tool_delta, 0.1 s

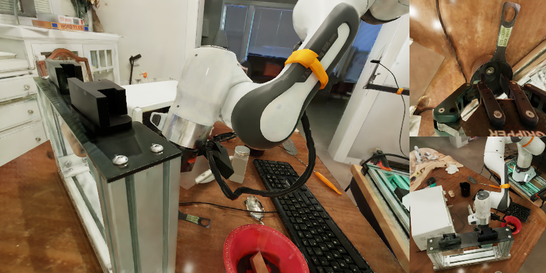R -63 344 310, -25 95 -20, -4 -21 -98, 29. Camera 384, 5 45 89, 99 -11 0

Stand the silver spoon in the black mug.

R501497474501499500499
